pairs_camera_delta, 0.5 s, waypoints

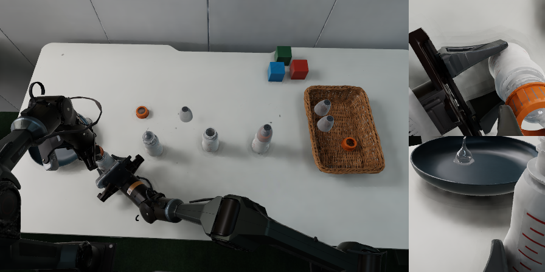R -292 88 876, -73 -44 52, 65 -70 31, 51. L -300 41 783, 2 41 91, -44 -82 37, 38. Camera 858, -2 -41 -91

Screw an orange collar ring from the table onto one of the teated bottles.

R: position x=+0 y=+0 z=+0 grip=-21 | L: position x=+0 y=+5 z=+11 rotation rx=+0.1 ry=-0.3 rz=+0.3 grip=-6
